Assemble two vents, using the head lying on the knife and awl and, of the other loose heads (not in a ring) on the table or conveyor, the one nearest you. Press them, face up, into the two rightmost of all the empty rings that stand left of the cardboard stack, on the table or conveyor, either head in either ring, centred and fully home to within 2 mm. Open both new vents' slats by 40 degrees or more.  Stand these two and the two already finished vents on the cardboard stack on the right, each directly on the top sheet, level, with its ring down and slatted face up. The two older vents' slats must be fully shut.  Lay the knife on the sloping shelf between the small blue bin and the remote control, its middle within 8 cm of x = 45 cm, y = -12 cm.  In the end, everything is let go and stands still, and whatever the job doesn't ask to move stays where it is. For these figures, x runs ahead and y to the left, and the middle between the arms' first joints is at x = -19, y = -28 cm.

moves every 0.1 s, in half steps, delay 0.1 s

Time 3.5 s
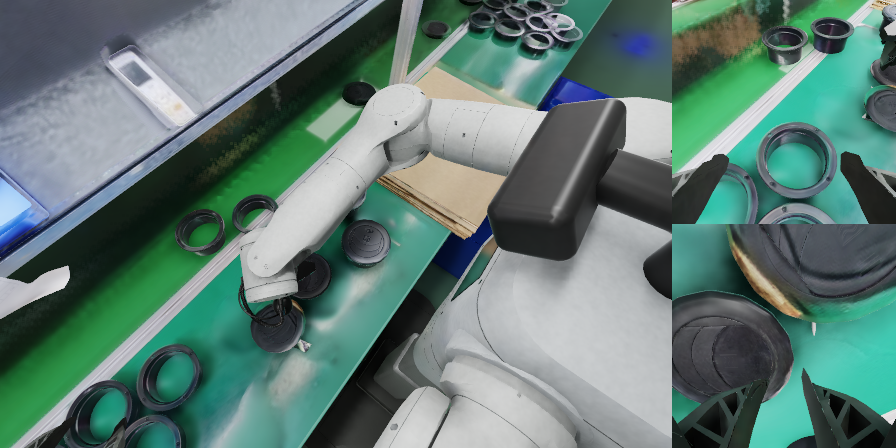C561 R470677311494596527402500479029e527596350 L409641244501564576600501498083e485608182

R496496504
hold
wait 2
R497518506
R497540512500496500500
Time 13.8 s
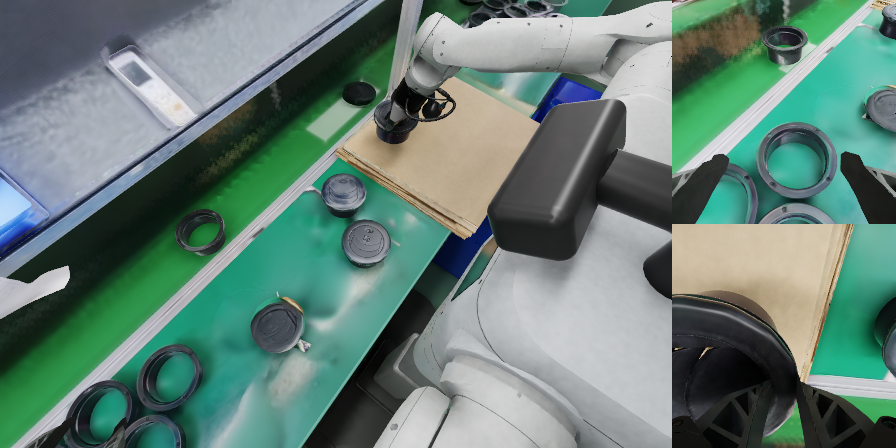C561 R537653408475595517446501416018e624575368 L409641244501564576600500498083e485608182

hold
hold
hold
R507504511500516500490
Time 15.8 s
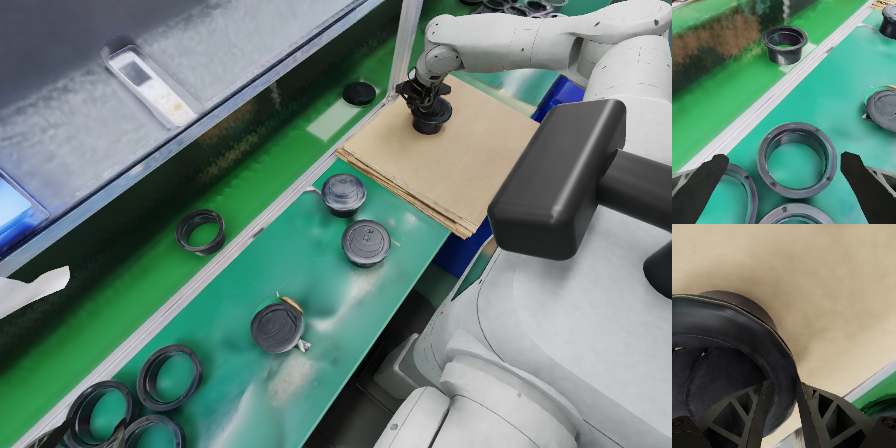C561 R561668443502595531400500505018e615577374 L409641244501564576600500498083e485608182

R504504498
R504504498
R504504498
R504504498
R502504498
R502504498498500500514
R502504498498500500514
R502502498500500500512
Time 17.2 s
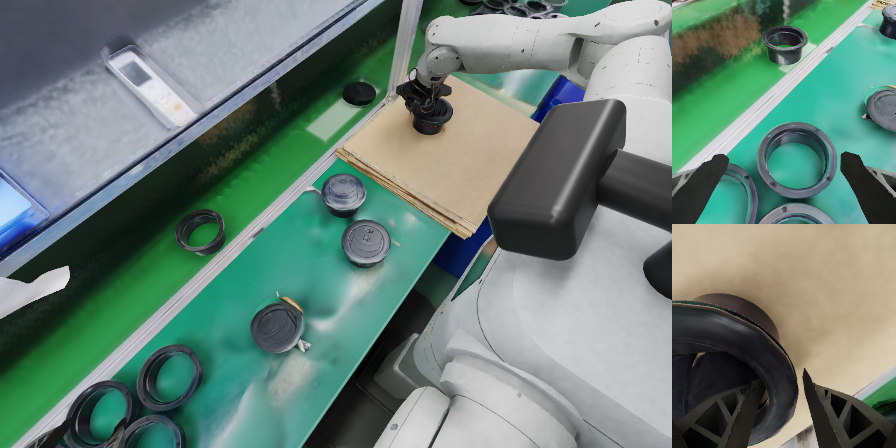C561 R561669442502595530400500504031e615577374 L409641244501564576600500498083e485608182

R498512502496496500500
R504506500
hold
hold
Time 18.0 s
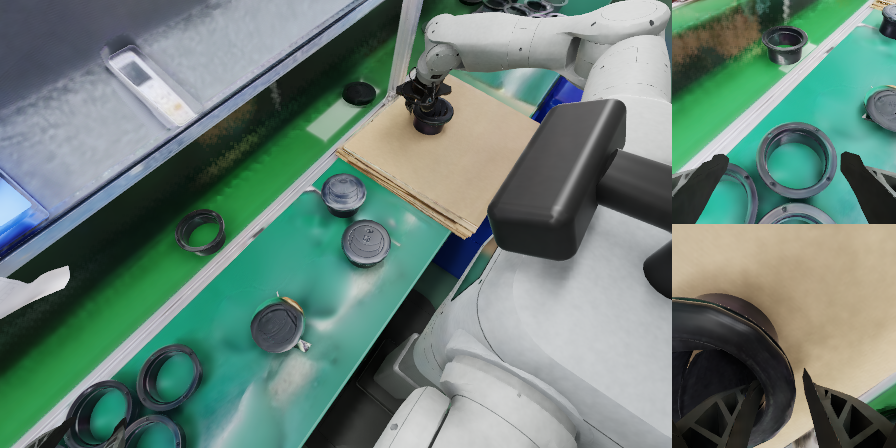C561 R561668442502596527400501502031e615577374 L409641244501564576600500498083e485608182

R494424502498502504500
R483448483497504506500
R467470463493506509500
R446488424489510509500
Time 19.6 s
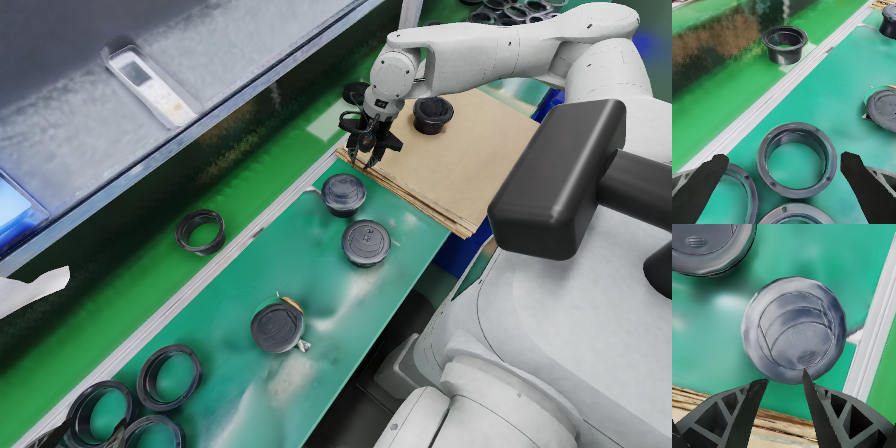C561 R510655370479597490409484538031e602581378 L409641244501564576600500498083e485608182

R422500384481512508500e437546509
R422498380480510506500e430556504
R422500378478510506500
R420498380479510508500
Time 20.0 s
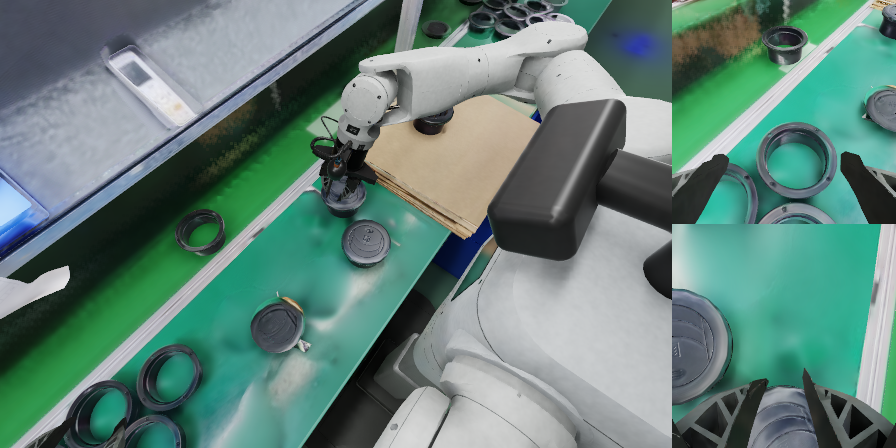C561 R496654349474594480413486548031e590588380 L409641244501564576600500498083e485608182

R420500384479512508500
R422504386478512506500
R422510384478512506500
R424530388478514506500e433590447
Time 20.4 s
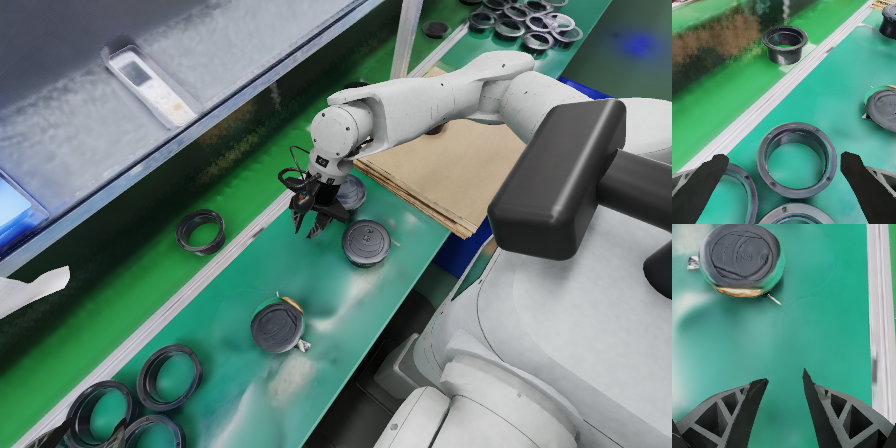C561 R479655325467589469418489557031e575600376 L409641244501564576600500498083e485608182

R431550391476514504500e444596434
R440574405476512502500
R447588416478512502500
R465574441484510501500
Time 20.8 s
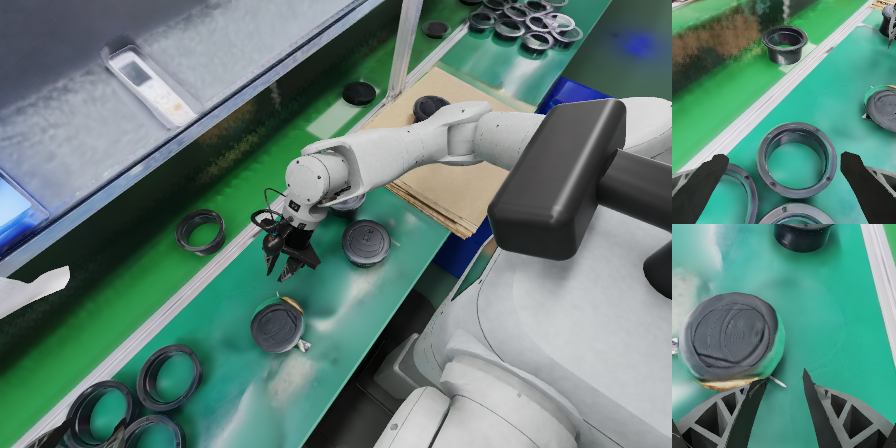C561 R465666304460582459424495565031e564616364 L409641244501564576600500498083e485608182

R479552460488506499500
R487524485494504500500
R494508497
hold
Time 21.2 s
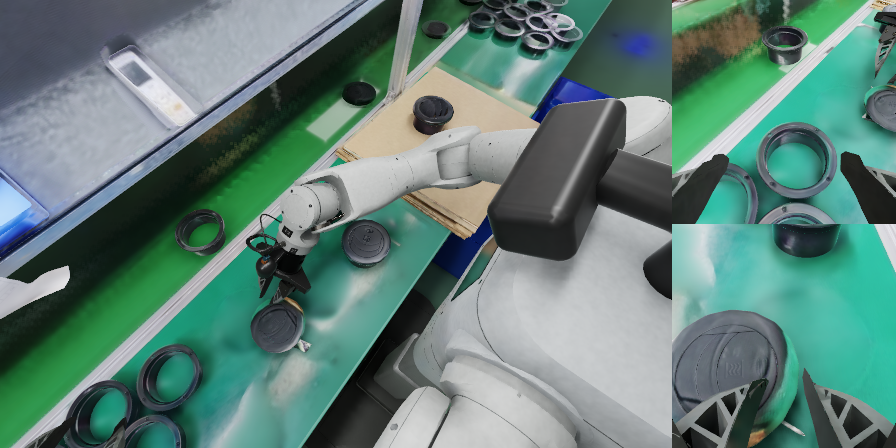C561 R461675297458579455427500568031e561623357 L409641244501564576600500498083e485608182

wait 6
R489518491500492500500
R480534482500486500500
R485538489502490498500
R492532497
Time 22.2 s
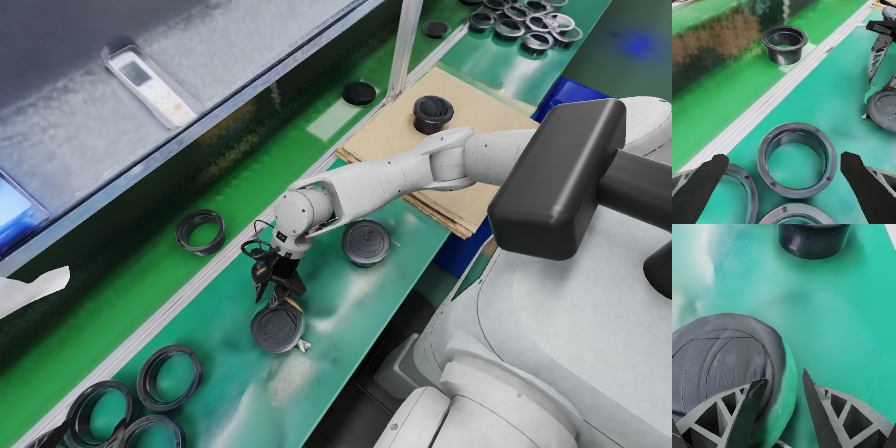C561 R458678295460578452423500564031e558623356 L409641244501564576600500498083e485608182

R498528500
R502526498
R504520500
R504512500
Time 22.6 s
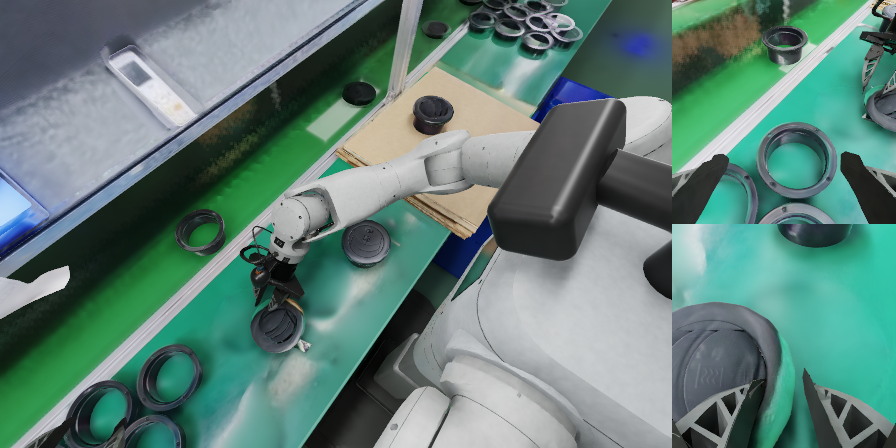C561 R457683295461579452423500563031e557624354 L409641244501564576600500498083e485608182

R502504500500498500470
R502504500500498500470
R502502500500500500481
R502502500502500500481
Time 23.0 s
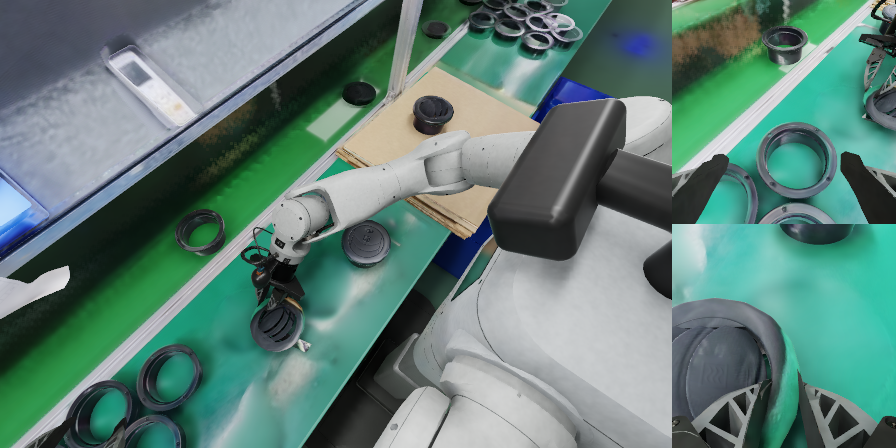C561 R457684295461578452422500563020e557624354 L409641244501564576600500498083e485608182

R502502500502500500481
R504486504
R507468507
R505458508
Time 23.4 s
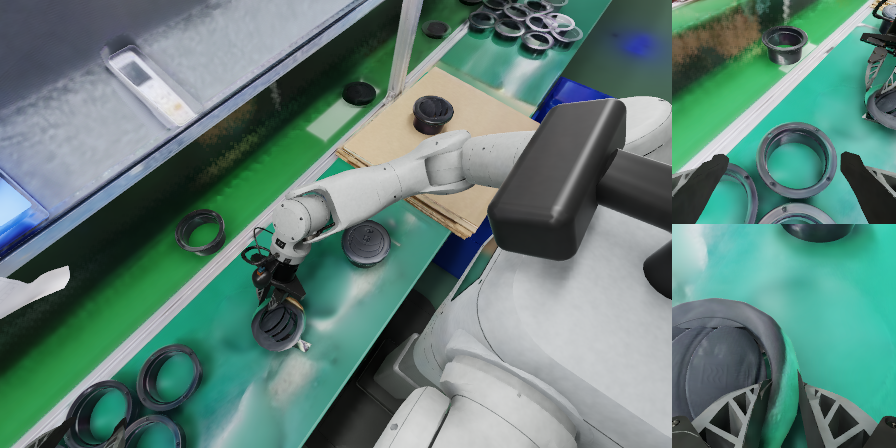C561 R458683295461579453422500563020e557624355 L409641244501564576600500498083e485608182

R500458506
R500474502
R498486502
R500494500
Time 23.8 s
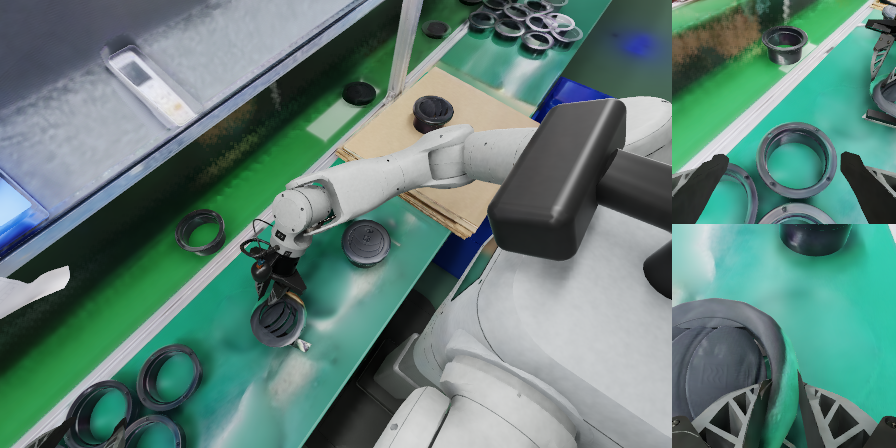C561 R458677296461579453422499563020e558622357 L409641244501564576600500498083e485608182

R498496500
R498496500
R498496500
R498496500
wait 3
R489488515500516500490
R479478532500530500490
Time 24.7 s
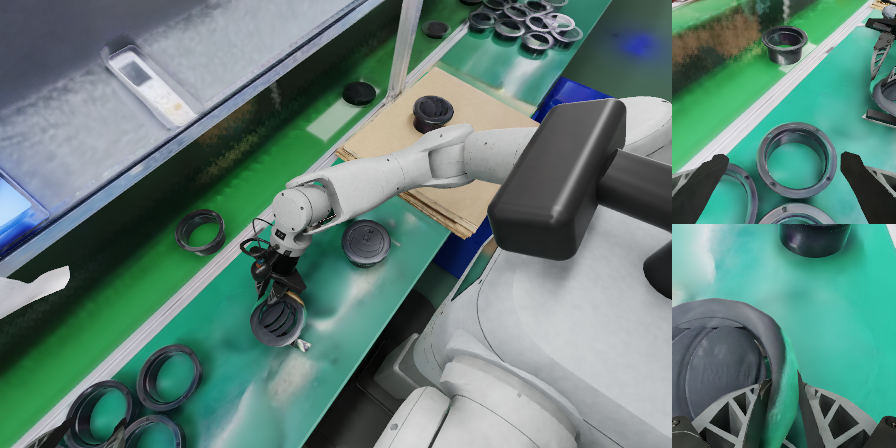C561 R458677297460579454424499565020e558622356 L409641244501564576600500498083e485608182

R466466551498550500490
R457460564498566500490
R453458564496572500490
R451466584502576498490
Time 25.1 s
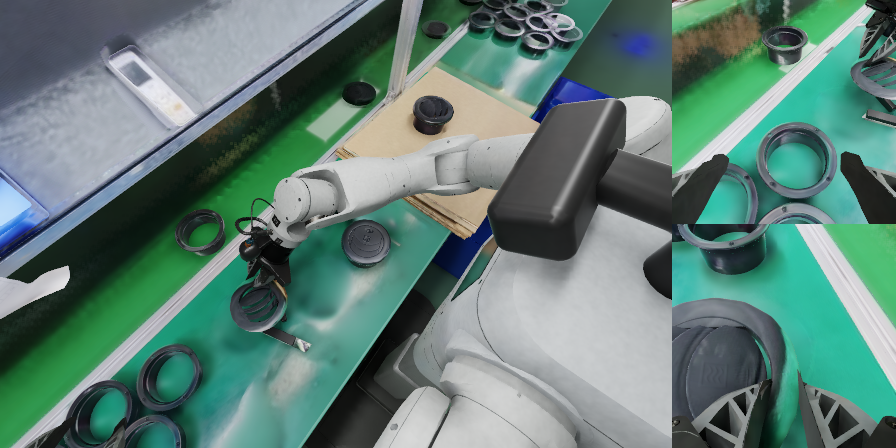C561 R450670306446578469451501587020e560626354 L409641244501564576600500498083e485608182

R444478603504586498490e468504479
R441486609504594496490e459530437
R439500613502600496490e446540410
R441514611498600494490e433530399
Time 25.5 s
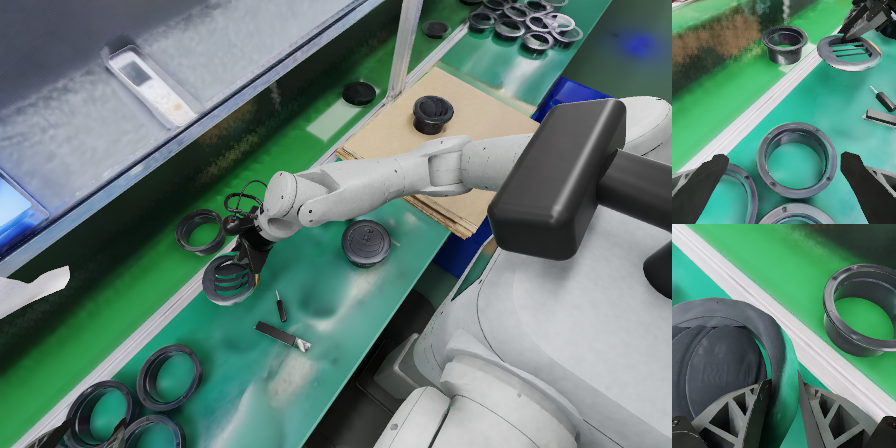C561 R440665323437577498496499600020e555625350 L409641244501564576600500498083e485608182

R448526601496592494490e424510406
R454528578498576496490
R465522559500552498490
R475512538500534498490
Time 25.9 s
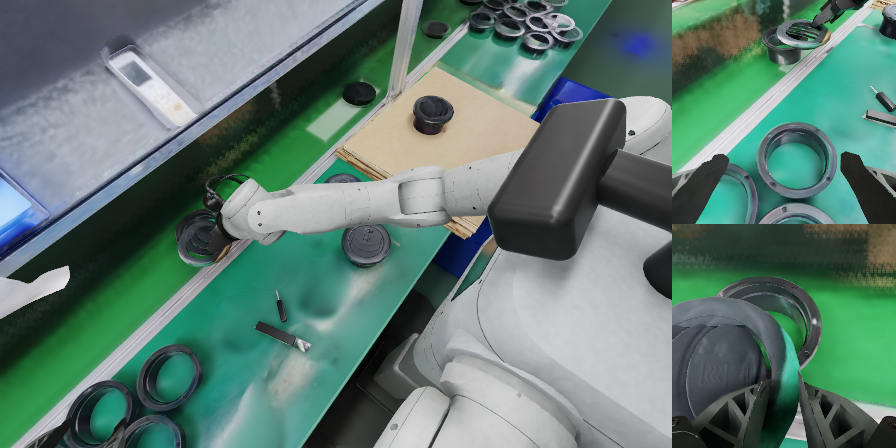C561 R429668341447578533554500584020e541627334 L409641244501564576600500498083e485608182

R490508525502518498490
R497502506
hold
hold
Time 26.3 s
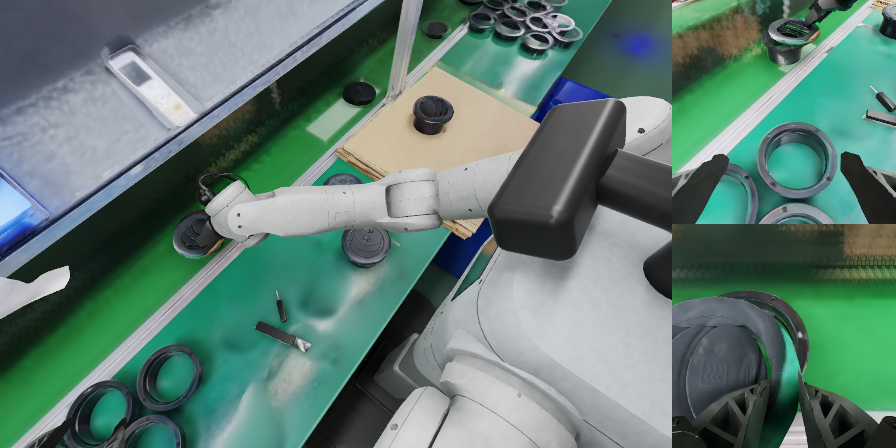C561 R427669345452579539563500578020e536624331 L409641244501564576600500498083e485608182

hold
R488504521
R473506540
R472508545
R475510536
R488518519
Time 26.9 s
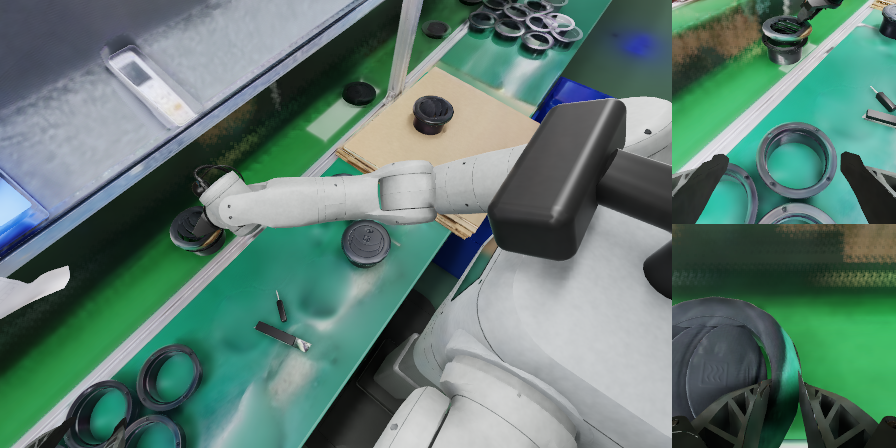C561 R422671353452579539563500578020e533620333 L409641244501564576600500498083e485608182

R497522506
R500522498
R500516498
R500514498
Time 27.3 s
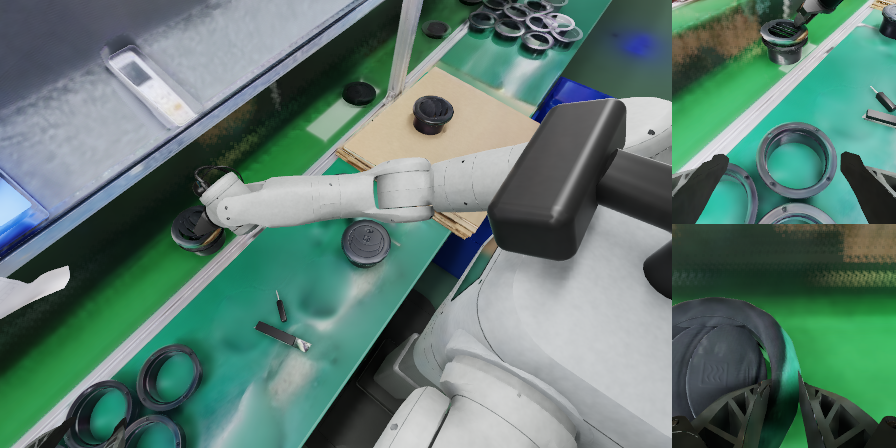C561 R421675354452579539563500578020e532619333 L409641244501564576600500498083e485608182

R500514498
R500514498
R502514496
R502510496
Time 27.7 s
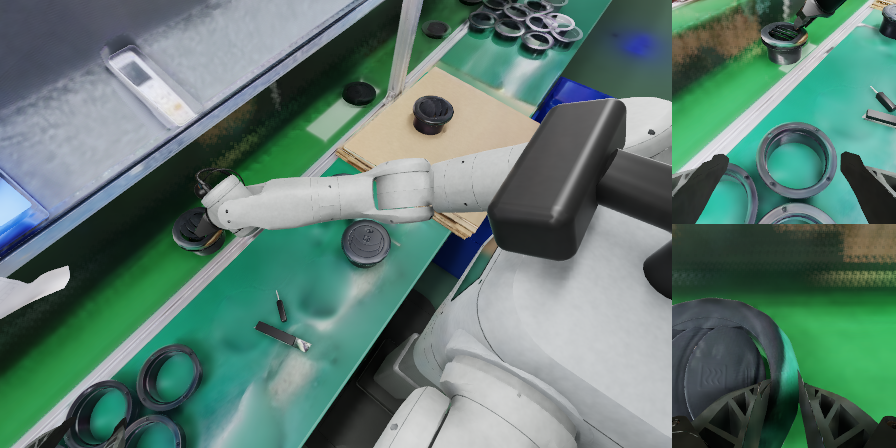C561 R421676354452578539563500577020e531619332 L409641244501564576600500498083e485608182

R501508494
R501508494
R501508494
R501508494
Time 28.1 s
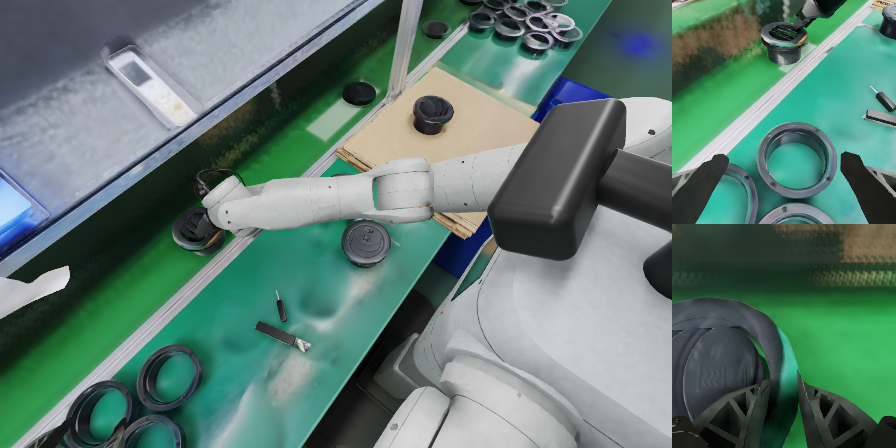C561 R421677355452578540563500577020e531619332 L409641244501564576600500498083e485608182

R503506494
R503506494
R503508492
R501512492
R501514494
R503514494
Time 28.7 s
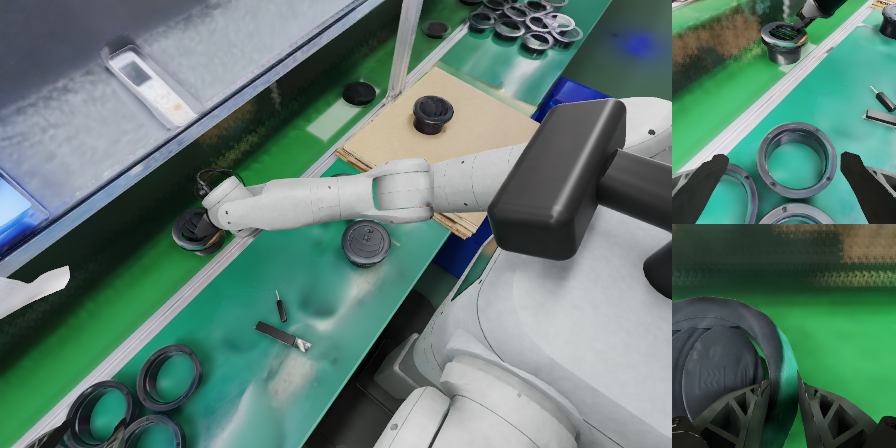C561 R421677355452578540563499577020e531619332 L409641244501564576600500498083e485608182

R500500500500500500490
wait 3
L498506526502500500493
R502502500 L497512554502500500493
L498520595502500500483
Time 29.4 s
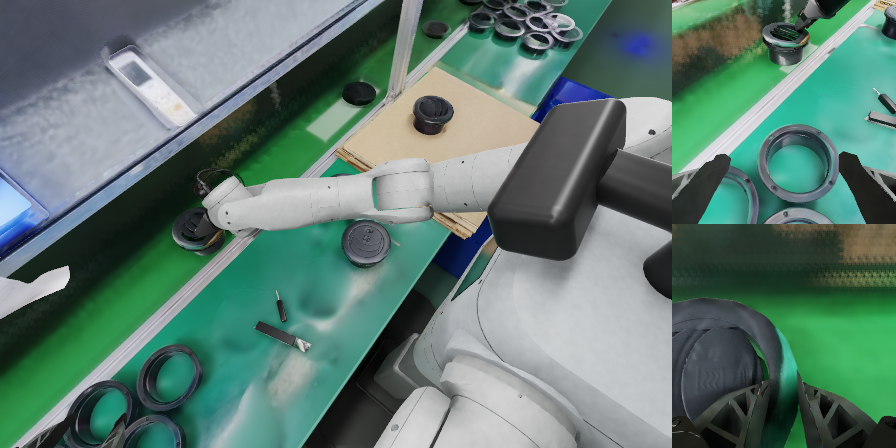C561 R421677355452578540563499577019e531619332 L408642249501564577600500499077e484609183

L496522621504500500486e471494518
L497524633504502500478e464496527
L497528629500504500485
L493524637504502502478
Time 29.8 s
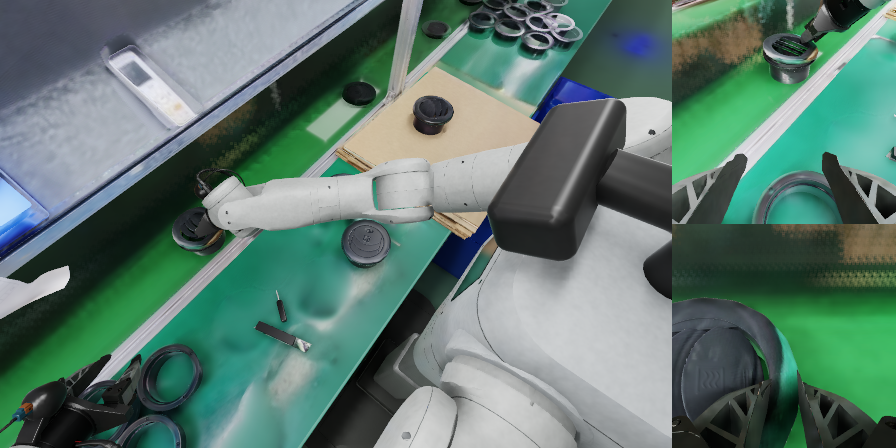C561 R421677355452578540563500577019e531619332 L407649273501563577600499499050e479611190

L492520639506502501485
L492520639506502501478
L490520641506500501485
L494520641506500500480
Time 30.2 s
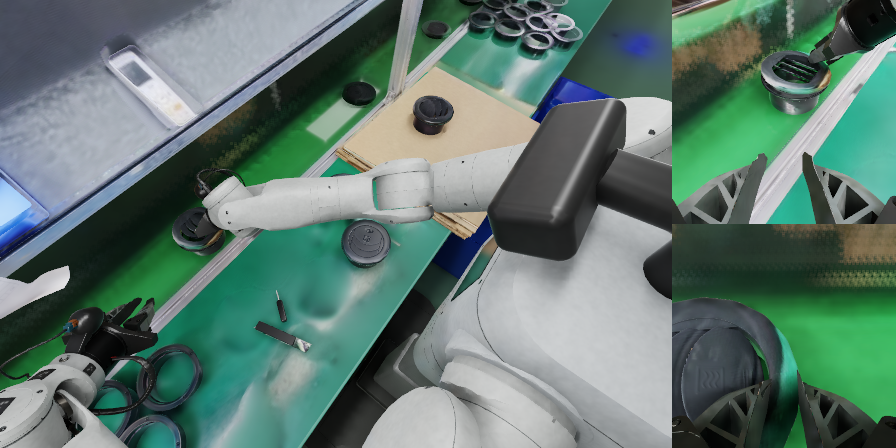C561 R421677355452578540563500577019e531619332 L406654297501561579600500499027e473617204

L496520641506502500486
L494520619504502502483
L496520599504500502490
L496524573
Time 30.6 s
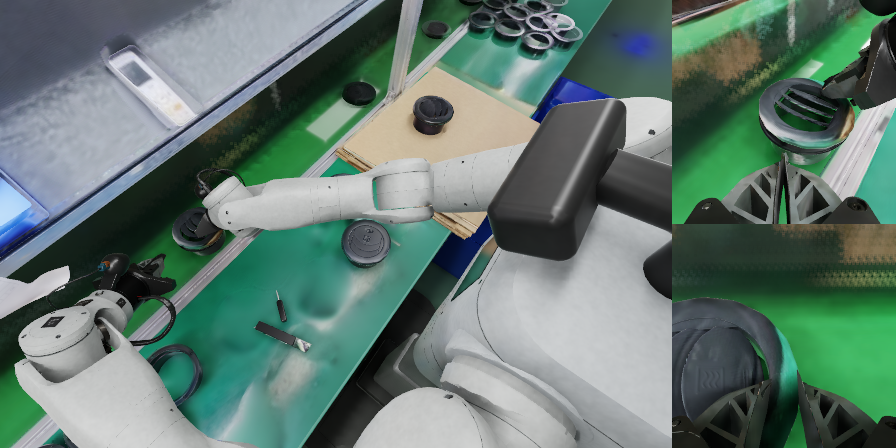C561 R421677355452578540563500577019e531619332 L405660321501559580600500499001e469621222

L501530558
L500532544
L501530538
L502516522
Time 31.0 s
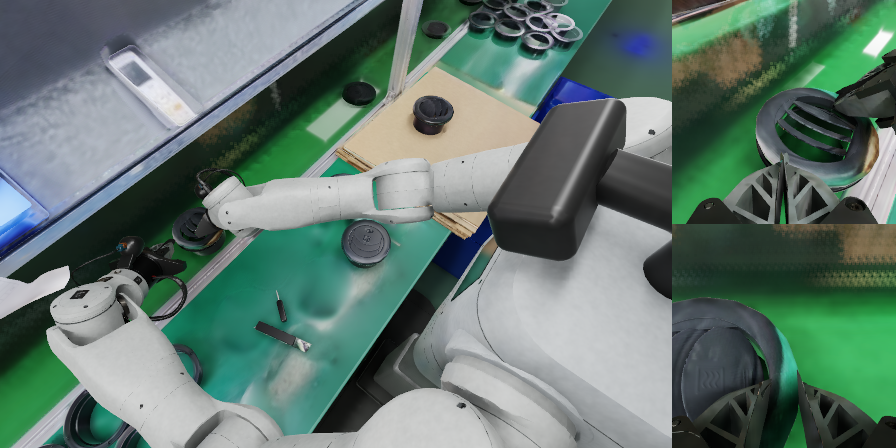C561 R421677355452578540563500577019e531619332 L404666332500559581600501499000e468621231

L501504508
hold
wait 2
L498504500
L498510500
